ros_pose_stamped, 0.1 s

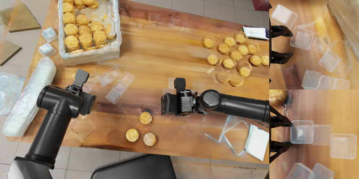R 391 -275 19, 1 0 -100, -41 -91 0, 42. L 601 128 23, 21 -20 -96, -67 -74 1, 50. Camera 347 86 893, 23 -25 -94, -38 -92 15
right_pose: {position: {x: 0.3907, y: -0.2754, z: 0.0190}, orientation: {x: 0.978, y: -0.208, z: 0.003, w: 0.002}}
right_gripper: {position: 0.0418}
left_pose: {position: {x: 0.6012, y: 0.1279, z: 0.0234}, orientation: {x: 0.924, y: -0.353, z: 0.133, w: 0.056}}
left_gripper: {position: 0.0503}

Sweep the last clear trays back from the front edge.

right_pose: {position: {x: 0.3930, y: -0.2776, z: 0.0549}, orientation: {x: 0.977, y: -0.212, z: 0.006, w: 0.005}}
right_gripper: {position: 0.0420}
left_pose: {position: {x: 0.6315, y: 0.1091, z: 0.0239}, orientation: {x: 0.910, y: -0.371, z: 0.169, w: 0.068}}
left_gripper: {position: 0.0510}
